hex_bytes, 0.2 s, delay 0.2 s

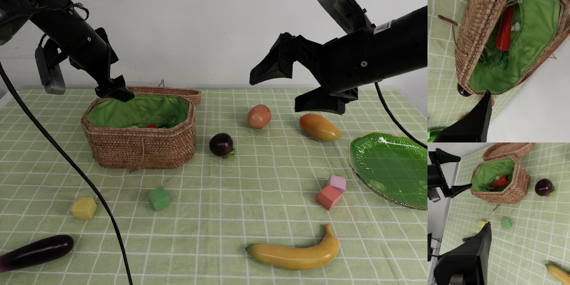R 104 206 342, -62 64 46, 78 59 22, 99. L -192 270 490, 24 84 48, -42 -36 84, 98. Camera 506, 1 68 74, 100 -1 0

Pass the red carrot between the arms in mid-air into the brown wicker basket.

done
